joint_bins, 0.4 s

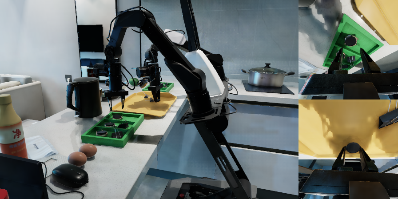R joints 51 145 -111 50 -6 54, 258 12 43, -17 1 -99, -6 -100 0, 37. L joints -3 116 -69 26 3 46, 348 312 72, -1 0 -100, -77 -64 1, 46. Camera -152 1132 389, 37 -89 -28, -92 -38 0

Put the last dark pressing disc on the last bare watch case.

120 120 137 129 126 102 65 109 125 140 114 136 90 117
